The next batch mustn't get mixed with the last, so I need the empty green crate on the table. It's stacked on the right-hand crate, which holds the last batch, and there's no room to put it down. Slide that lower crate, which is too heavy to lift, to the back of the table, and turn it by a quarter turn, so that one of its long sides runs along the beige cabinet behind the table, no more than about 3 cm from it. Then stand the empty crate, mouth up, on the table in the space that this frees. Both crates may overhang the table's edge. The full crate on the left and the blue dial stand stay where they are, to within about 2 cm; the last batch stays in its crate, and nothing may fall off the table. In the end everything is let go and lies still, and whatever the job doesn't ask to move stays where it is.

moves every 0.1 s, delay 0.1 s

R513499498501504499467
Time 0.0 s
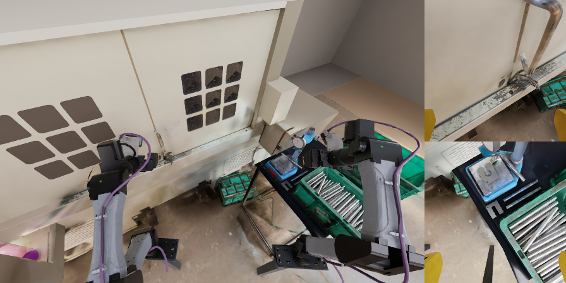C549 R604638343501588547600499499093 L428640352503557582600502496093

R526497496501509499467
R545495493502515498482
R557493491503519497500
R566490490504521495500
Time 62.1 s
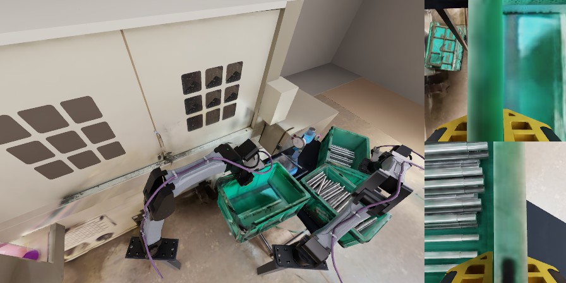C549 R699692370524587544588500452008 L538670340544589510541491409008

R504496499501501499495
R500476519509497496492
R495457539517494492492
R490440554524491490492
R485425568530487487492
R480413577534485486492
R475402586539483484492
R474402587539483484492
R472402587539484485492
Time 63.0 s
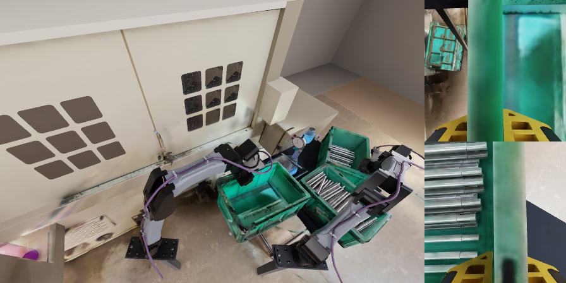C549 R699692370525587543587499451008 L538670340544589510541491409008

R470402588539486485493
R469402589539486485492
R467403589539488485493
R465403588539489485492
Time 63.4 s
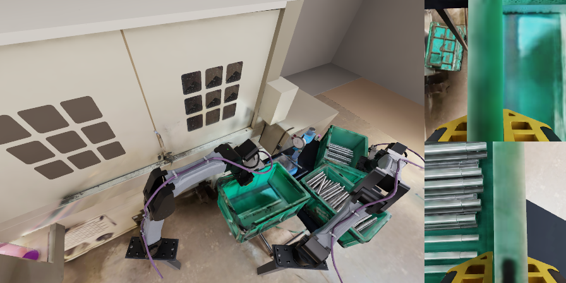C549 R697692373526587542586499449008 L538670340544589510541491409008

R463403589540490486492
R461404588539492486493
R459405589539494487492
R456406589539496488492
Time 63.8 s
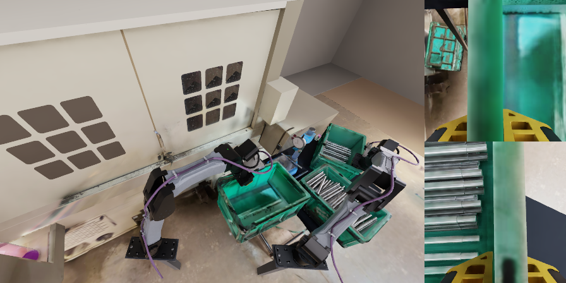C549 R693692377529586541583499444008 L538670340544589510541491409008

R454409589539498489492
R452411589538500490493
R451414588537502491492
R450417587537504492492
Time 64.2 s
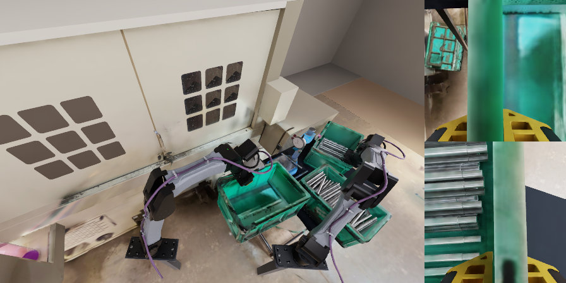C549 R686692382534586537575499434008 L538670340544589510541491409008

R449421583536506493493
R450425579534507494492
R500500500500500500492
R500500500500500500492
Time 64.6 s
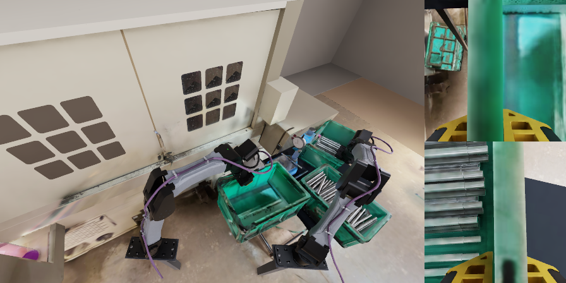C549 R680692387538586534568499427008 L538670340544589510541491409008

R508497498501496500492
R505496501501495500492
R497486511505493499492
R489475522509491498492
R483467529513489498492
R479458535516487498492
R474452540518486498492
R470446544521485498492
R467447545521486498492
R465447545521486498492
R461448546521487498492
R458448547521489499492
R453448550522490499492
R449449552522491499492
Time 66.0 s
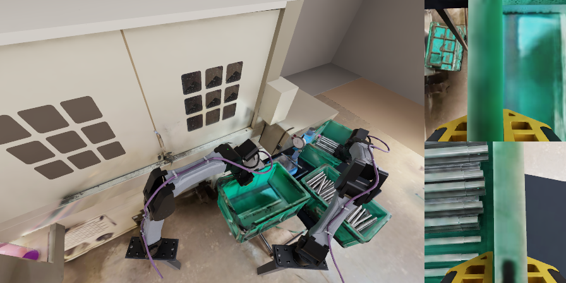C549 R678692388539586533566499424008 L538670340544589510541491409008

R446447555524492499493
R444446558525493499492
R445446560525492499492
R447446561526491499493
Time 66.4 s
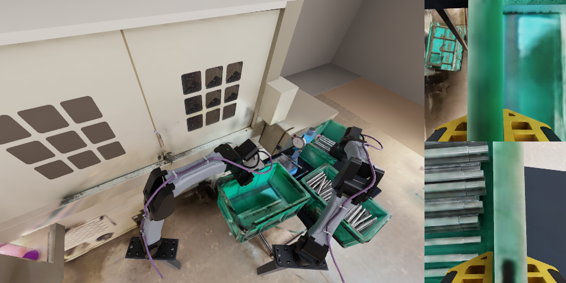C549 R673692389542586530559499420008 L538670340544589510541491409008

R446441566529489499492
R444436571531487499492
R460464546519489501493
R478492520508491503492
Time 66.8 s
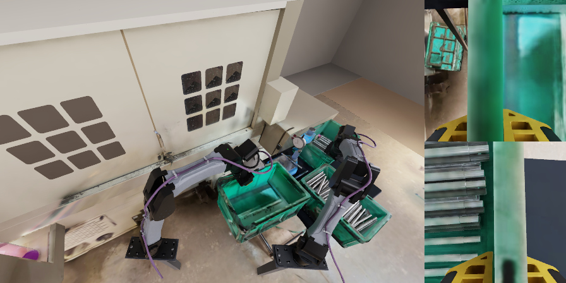C549 R670692390543586528556499417008 L538670340544589510541491409008

R489503503501494503492
R498513486494498503492
R497513487495498503528
R496512488495498503528
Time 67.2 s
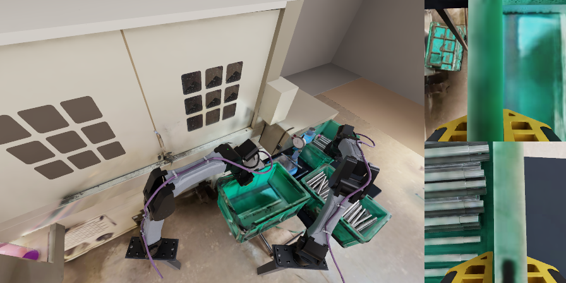C549 R669692391543586528555499417011 L538670340544589510541491409008

R495512489495498503522
R496512489495498503500
R496512488495498503500
R497512488495498503500
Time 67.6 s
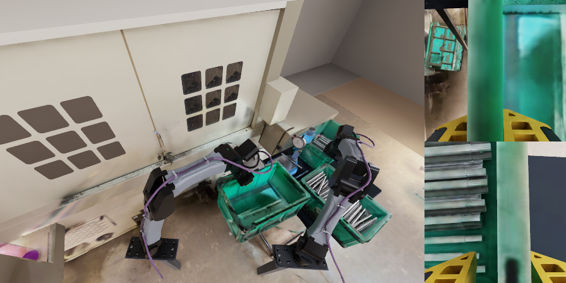C549 R669692391543586528555500417035 L538670340544589510541491409008

R494485489498498501500
R491459489500498499500
R484445483
R479431481
R480428484505499497500
R482435487505499496500
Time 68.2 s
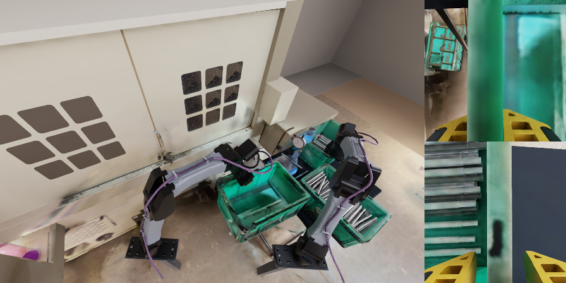C549 R665685387540588525556498417035 L538670340544589510541491409008

R489455490504500497500
R494472491
R497479493
R499479494502501498500
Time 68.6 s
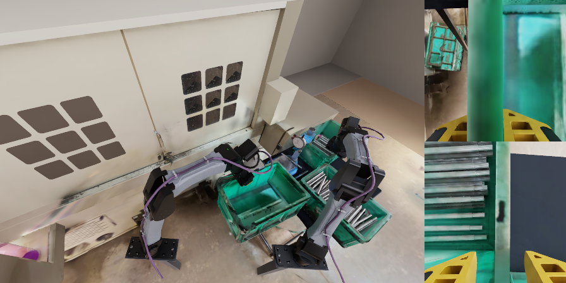C549 R662677386541587527557499418035 L538670340544589510541491409008

R499478495502501497500
R499478496503500497500
R500478497503500497500
R500479497503500497500
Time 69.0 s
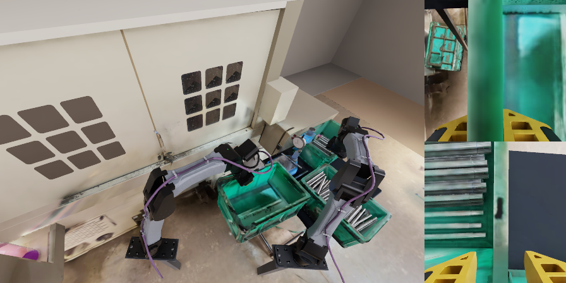C549 R662677385540588526557499418035 L538670340544589510541491409008

R500478497503500497500
R500478497503500497500
R500478498504500497500
R500479498504500496500
R500479498504500497500
R500479497504500497500
R500479498504500497500
R500479498504500497500
R500500500500500500500
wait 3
R507514506
R515529511501501498500
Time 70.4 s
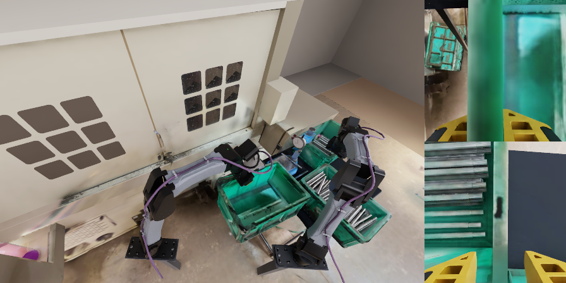C549 R662677385540588526557498418035 L538670340544589510541491409008

R520541515
R524545517503502497500
R522541514503501496500
R522534511503502496500
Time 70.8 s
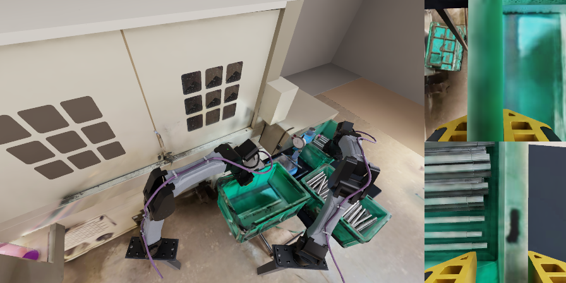C549 R664688389540588525557498418035 L538670340544589510541491409008

R517523505502501497495
R514515502501500497495
R500500500500500500500
hold
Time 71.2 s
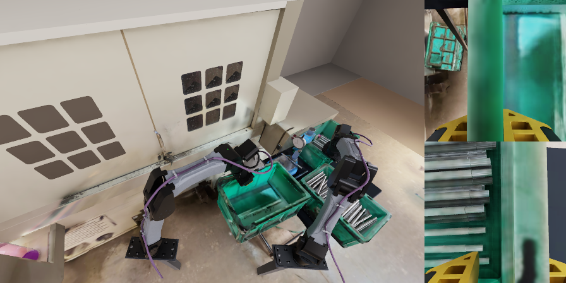C549 R666692391541587527556499417031 L538670340544589510541491409008

hold
R501501498
R504498494499500500491
R507496490499500500491
R505476514510498496482
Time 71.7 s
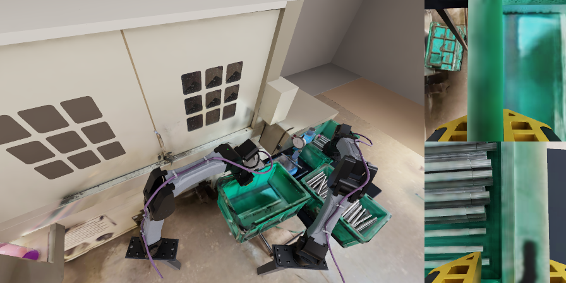C549 R666692391541587526556499417023 L538670340544589510541491409008

R500455539521495493484
R497437556530492490488
R493418574539489487492
R490403583545488485495
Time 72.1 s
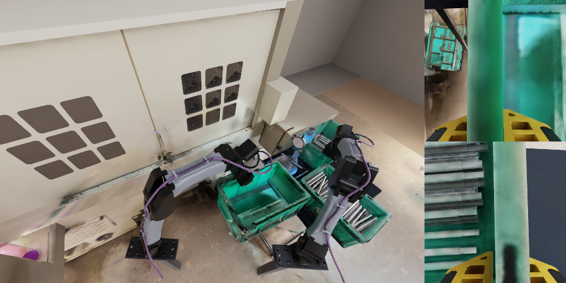C549 R668692389542587525554498416008 L538670340544589510541491409008

R487389593551486483495
R486391593550487484492
R486393592549488484492
R483395595548489484492
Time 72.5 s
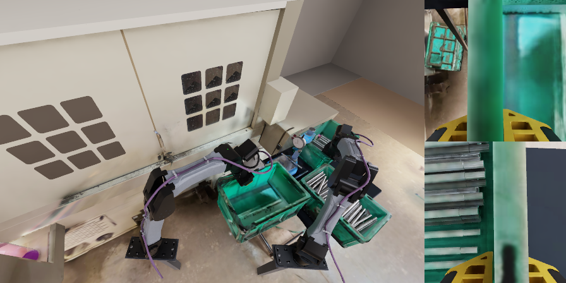C549 R667692390542587526554499416008 L538670340544589510541491409008

R481397597548490485492
R475392605551491486492
R472387611555490486493
R481431576535492491492
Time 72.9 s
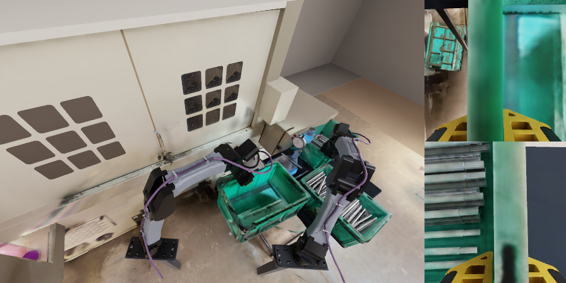C549 R666692393542587525551499414008 L538670340544589510541491409008

R491476539516493497493
R495495511505496500492
R498513486493500504492
R497512487494500504534
R496511488494500503534
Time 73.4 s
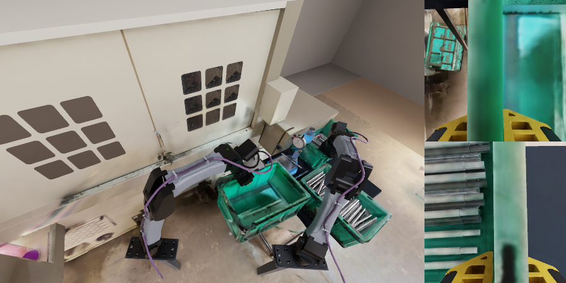C549 R665692394543587524551499414012 L538670340544589510541491409008

R496511490495499503525
R497510492496500503500
R498510493496500503500
R498510493496499503500
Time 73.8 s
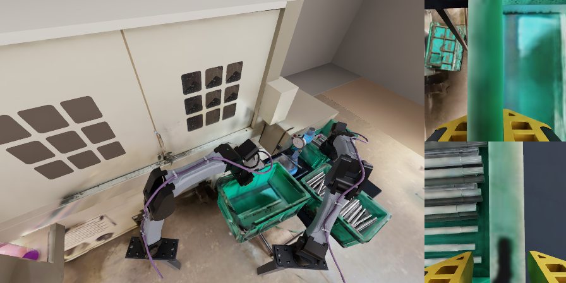C549 R664693393542588523550498414041 L538670340544589510541491409008

R502486494499500501500
R507463496502500499500
R505449494
R502445493
R500453481
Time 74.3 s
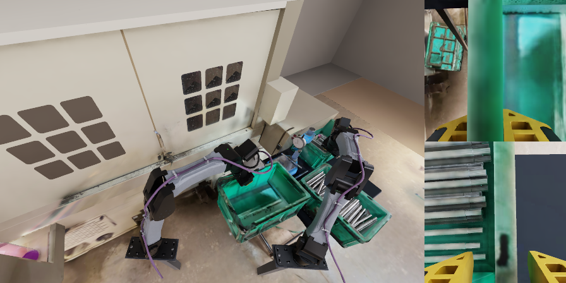C549 R665683394543587525550500414041 L538670340544589510541491409008

R499461472497499501500
R499475473496499501500
R501475479
R502473486
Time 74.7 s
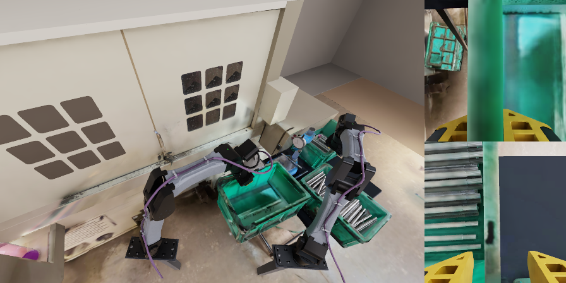C549 R664678390542588521550497413041 L538670340544589510541491409008

R502474490503499499500
R502475491503499498500
R502475492503499498500
R503474492504499498500
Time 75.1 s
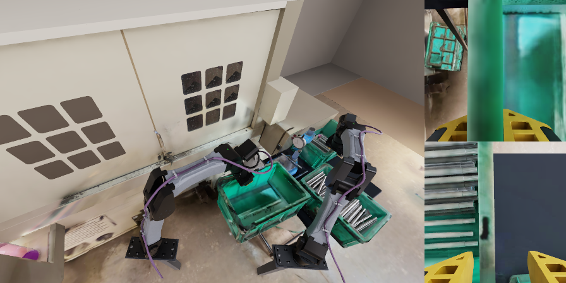C549 R664678389541589521550497413041 L538670340544589510541491409008

R503474492504499498500
R502474493504499498500
R503475493504499498500
R503476493503499498500
R503476493503499498500
R503476493503499498500
R503475493504499498500
R500500500500500500500
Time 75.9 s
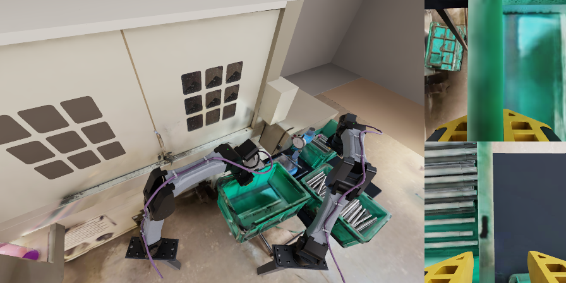C549 R664677389541589520550497414041 L538670340544589510541491409008

R500500500
hold
hold
R499497490500496502519
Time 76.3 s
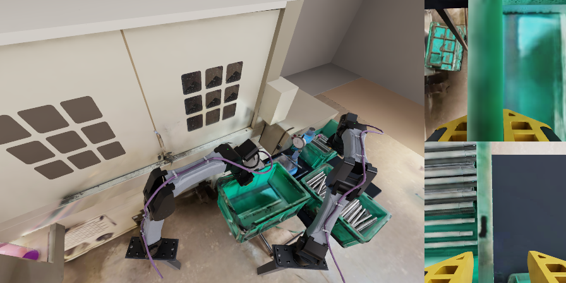C549 R664676389541589521550497413041 L538670340544589510541491409008

R498492480500491503519
R490484466500484505510
R488468460504479504500
R478455455505473502500
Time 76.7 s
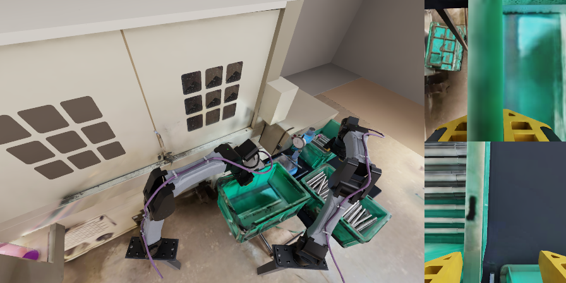C549 R661678382534592520557497418060 L538670340544589510541491409008

R468453458507469502500
R456458466508466501500
R449464470507464501500
R444468472507464501500
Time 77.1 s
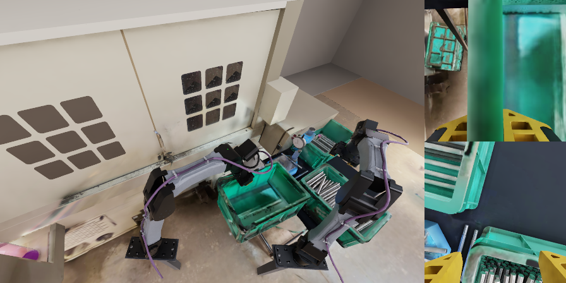C549 R652664367526592531576501435060 L538670340544589510541491409008

R440469472506463500500
R435471469504463500500
R430473469503463500500
R426476468503462500500
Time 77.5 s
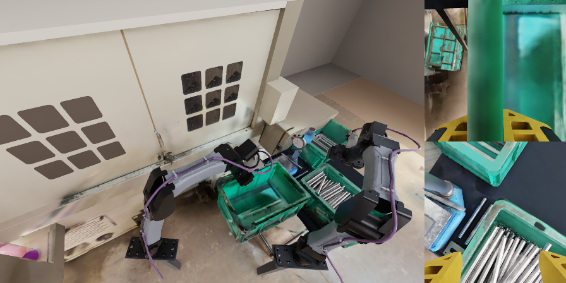C549 R637653358517589543592502461060 L538670340544589510541491409008

R425479465502463500500
R426481462502464500500
R427483460501464500500
R431489459501466500500
